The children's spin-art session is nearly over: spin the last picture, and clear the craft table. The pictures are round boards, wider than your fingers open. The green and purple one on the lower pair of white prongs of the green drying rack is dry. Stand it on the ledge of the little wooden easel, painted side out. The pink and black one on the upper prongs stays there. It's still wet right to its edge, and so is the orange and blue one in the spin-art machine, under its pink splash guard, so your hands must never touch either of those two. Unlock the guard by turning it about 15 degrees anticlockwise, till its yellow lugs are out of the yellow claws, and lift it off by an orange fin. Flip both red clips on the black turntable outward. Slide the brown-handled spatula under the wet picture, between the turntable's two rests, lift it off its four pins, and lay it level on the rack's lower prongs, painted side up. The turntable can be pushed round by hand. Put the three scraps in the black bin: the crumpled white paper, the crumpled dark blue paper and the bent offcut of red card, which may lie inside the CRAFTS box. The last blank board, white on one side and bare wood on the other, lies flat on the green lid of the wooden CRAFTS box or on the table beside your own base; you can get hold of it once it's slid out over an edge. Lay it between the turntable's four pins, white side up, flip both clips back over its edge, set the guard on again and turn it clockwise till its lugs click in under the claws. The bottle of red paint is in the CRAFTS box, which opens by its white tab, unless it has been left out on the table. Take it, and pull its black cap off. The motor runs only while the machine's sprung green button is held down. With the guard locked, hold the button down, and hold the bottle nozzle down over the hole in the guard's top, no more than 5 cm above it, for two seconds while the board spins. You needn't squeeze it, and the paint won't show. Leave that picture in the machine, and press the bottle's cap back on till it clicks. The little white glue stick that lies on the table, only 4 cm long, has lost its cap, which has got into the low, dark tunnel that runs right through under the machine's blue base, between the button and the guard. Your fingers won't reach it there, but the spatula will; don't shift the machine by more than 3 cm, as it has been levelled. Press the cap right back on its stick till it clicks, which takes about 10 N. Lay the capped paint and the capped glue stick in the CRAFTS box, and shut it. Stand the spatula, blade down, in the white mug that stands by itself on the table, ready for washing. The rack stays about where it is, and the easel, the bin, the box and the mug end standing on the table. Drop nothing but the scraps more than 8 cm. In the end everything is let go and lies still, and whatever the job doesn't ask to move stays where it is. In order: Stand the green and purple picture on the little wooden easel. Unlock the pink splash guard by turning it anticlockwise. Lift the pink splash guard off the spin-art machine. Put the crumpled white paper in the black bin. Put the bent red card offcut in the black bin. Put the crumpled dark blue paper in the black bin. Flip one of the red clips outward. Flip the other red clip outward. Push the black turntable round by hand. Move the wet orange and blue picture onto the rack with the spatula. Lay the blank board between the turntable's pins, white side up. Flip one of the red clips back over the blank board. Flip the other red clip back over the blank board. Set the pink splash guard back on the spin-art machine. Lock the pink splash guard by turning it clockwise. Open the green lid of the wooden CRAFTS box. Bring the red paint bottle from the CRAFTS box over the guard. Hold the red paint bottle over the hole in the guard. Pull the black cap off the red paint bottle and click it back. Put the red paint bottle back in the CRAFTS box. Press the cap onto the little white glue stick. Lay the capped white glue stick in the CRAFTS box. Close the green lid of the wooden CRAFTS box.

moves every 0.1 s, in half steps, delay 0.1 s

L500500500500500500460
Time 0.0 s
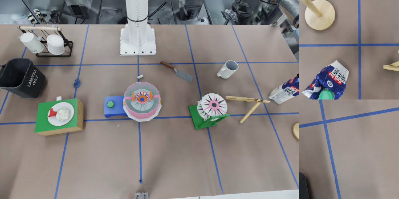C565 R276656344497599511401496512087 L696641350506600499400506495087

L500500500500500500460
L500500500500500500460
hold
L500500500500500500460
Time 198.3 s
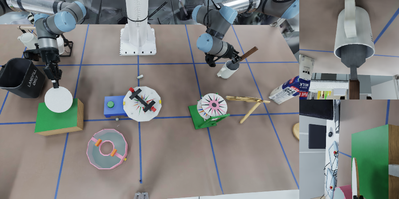C565 R392659338514550415491587549004 L636659396586547519478501598036

R502496498
hold
hold
hold
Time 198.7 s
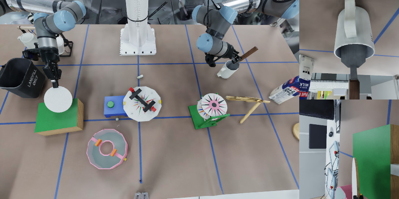C565 R392658338514550415492587549004 L636659396586547519478501598036

hold
R508504500500498500496
R534504500498490498496
R576504504494480496496
R624502508488468491496
R672494514483458487496
R713482522477450485496
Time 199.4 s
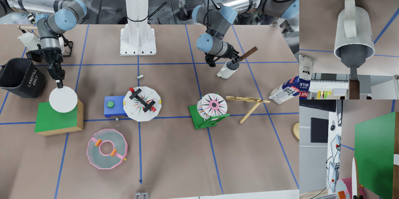C565 R400659338521548415490588547004 L636659396586547519478501598036

R743466534469446482496
R762448545463444478496
R704454538471458483496
R704440546467460480496
